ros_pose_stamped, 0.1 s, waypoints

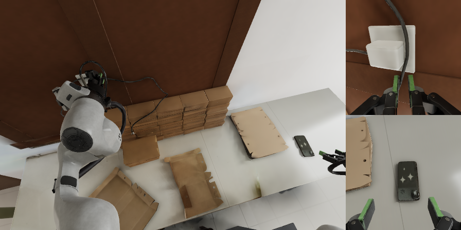R 357 -728 162, 69 -12 -71, -17 -98 -1, 85. L 805 371 588, 94 -4 -35, 35 -1 94, 14. Camera 290 204 1060, 50 -13 -86, -25 -97 0
right_pose: {position: {x: 0.3572, y: -0.7284, z: 0.1617}, orientation: {x: 0.921, y: -0.082, z: 0.380, w: 0.031}}
right_gripper: {position: 0.0855}
left_pose: {position: {x: 0.8047, y: 0.3711, z: 0.5878}, orientation: {x: 0.591, y: 0.569, z: 0.394, w: 0.414}}
left_gripper: {position: 0.0138}

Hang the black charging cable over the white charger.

right_pose: {position: {x: 0.3565, y: -0.7281, z: 0.1612}, orientation: {x: 0.922, y: -0.083, z: 0.377, w: 0.032}}
right_gripper: {position: 0.0856}
left_pose: {position: {x: 0.7987, y: 0.3708, z: 0.5810}, orientation: {x: 0.594, y: 0.566, z: 0.395, w: 0.413}}
left_gripper: {position: 0.0381}
